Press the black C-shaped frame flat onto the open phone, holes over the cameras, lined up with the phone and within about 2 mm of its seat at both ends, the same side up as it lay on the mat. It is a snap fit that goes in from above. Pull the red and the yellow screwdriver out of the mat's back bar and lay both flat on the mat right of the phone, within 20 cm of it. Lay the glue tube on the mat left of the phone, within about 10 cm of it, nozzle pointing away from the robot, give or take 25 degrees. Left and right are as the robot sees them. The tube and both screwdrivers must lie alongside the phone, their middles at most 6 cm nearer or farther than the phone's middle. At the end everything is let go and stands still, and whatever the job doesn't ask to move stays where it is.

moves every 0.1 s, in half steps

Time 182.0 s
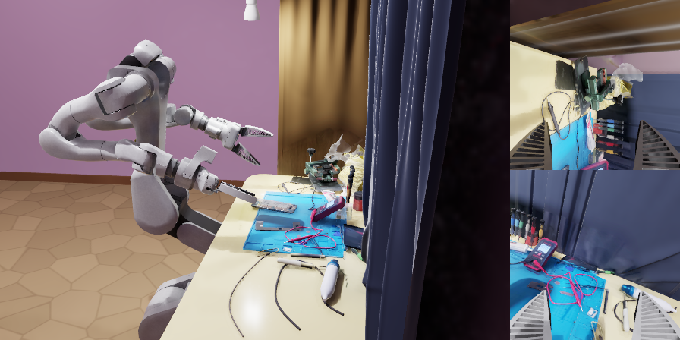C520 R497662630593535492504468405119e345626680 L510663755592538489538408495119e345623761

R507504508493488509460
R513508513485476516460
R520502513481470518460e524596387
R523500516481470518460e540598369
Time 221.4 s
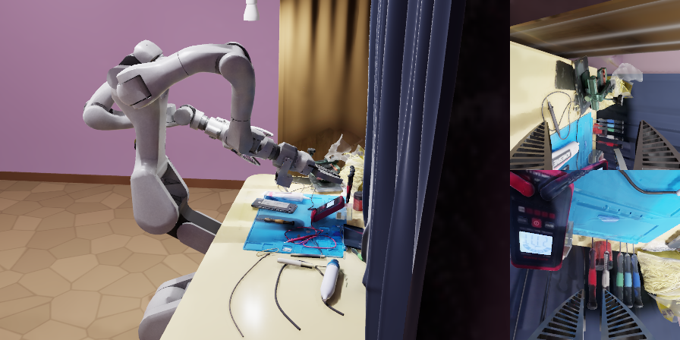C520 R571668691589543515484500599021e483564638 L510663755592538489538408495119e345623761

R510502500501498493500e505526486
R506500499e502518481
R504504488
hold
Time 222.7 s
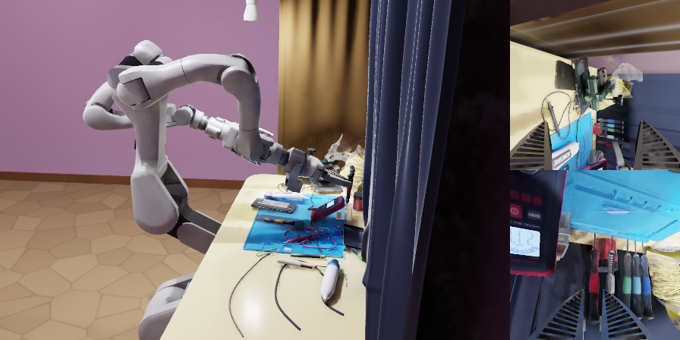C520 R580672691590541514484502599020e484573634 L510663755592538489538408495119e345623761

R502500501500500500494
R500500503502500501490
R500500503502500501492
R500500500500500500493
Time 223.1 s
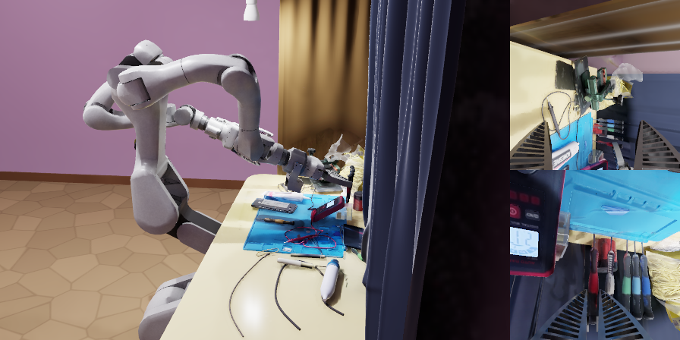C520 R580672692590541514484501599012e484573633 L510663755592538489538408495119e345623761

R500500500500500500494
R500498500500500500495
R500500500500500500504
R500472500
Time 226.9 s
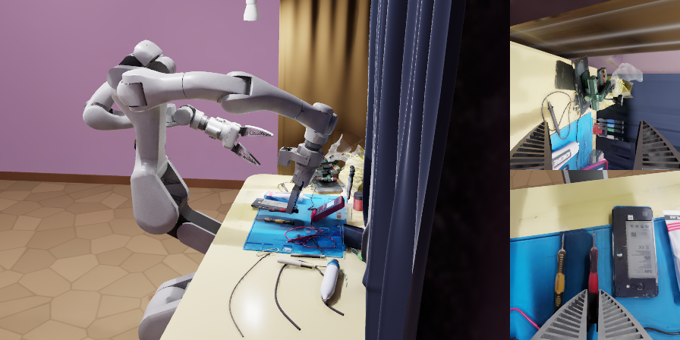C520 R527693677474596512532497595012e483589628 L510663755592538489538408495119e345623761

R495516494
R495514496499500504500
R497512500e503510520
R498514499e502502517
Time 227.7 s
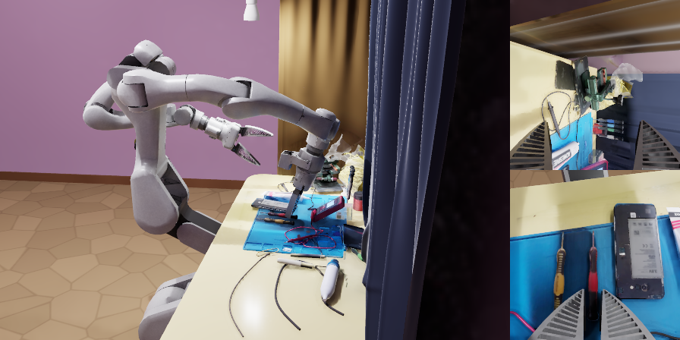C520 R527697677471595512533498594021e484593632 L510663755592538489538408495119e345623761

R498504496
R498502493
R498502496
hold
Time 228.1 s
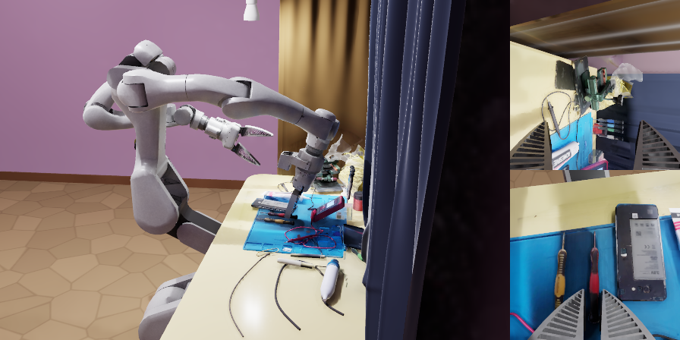C520 R526697676471595512533498595021e484593632 L510663755592538489538408495119e345623761

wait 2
R508474496
R512450494
R500428503500500500540
R484418508500500500540
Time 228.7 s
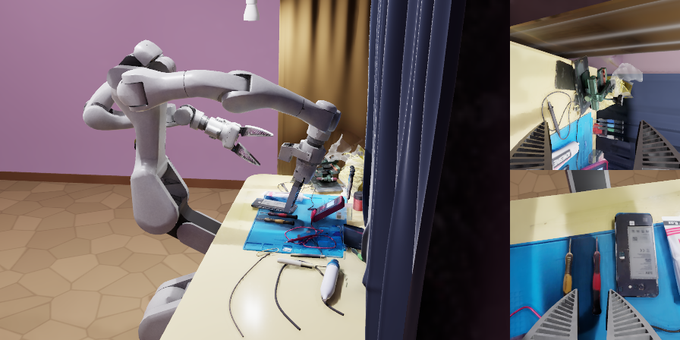C520 R526689675470595511532499595039e484588630 L510663755592538489538408495119e345623761

R474412508501500498540
R472412506501502498533e484386478
R485444503501502498522e488426493
R501474506500500497508
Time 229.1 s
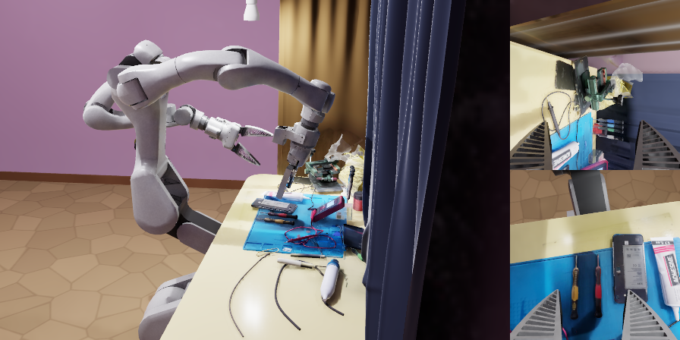C520 R521675676471595511533499594088e482569626 L510663755592538489538408495119e345623761

R501494506
R499500504
R499500504
hold
hold
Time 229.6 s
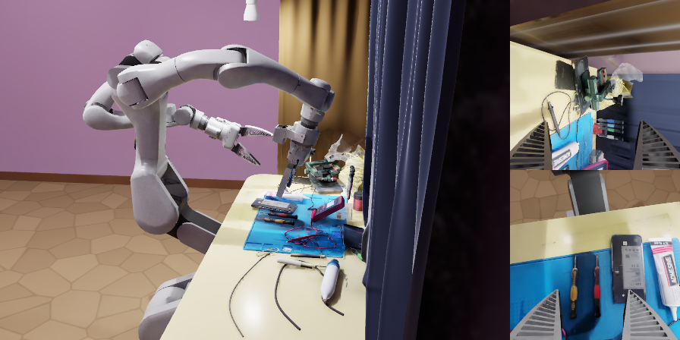C520 R521674676471595511533499594089e482569626 L510663755592538489538408495119e345623761

hold
hold
hold
hold
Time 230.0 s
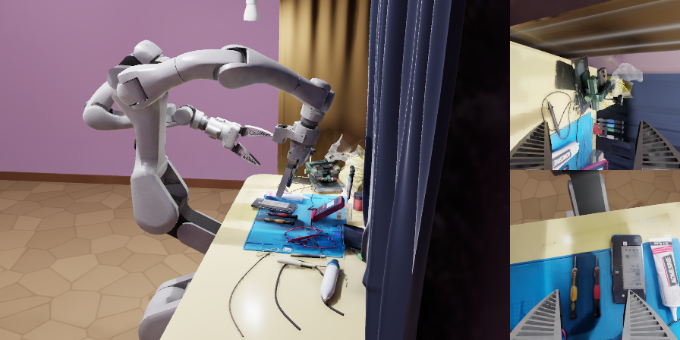C520 R521674677471595511533499594089e482569626 L510663755592538489538408495119e345623761

hold
hold
hold
hold
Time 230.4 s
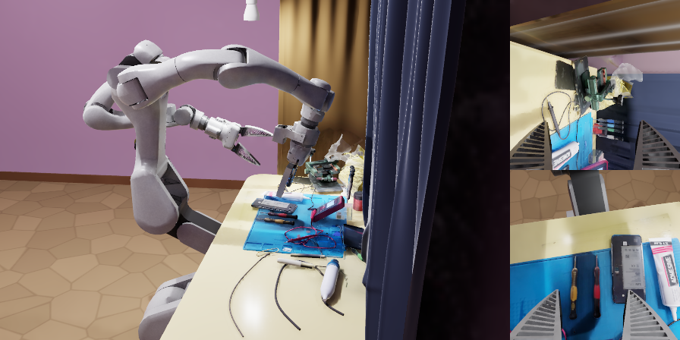C520 R521674677471595511533499594089e482569626 L510663755592538489538408495119e345623761

hold
hold
hold
hold
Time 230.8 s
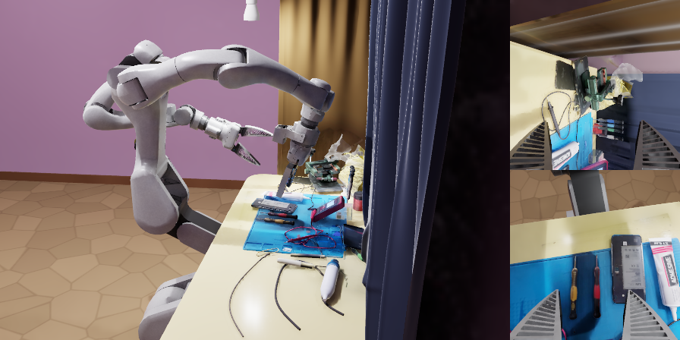C520 R521674677471595511533499594089e482569626 L510663755592538489538408495119e345623761

done
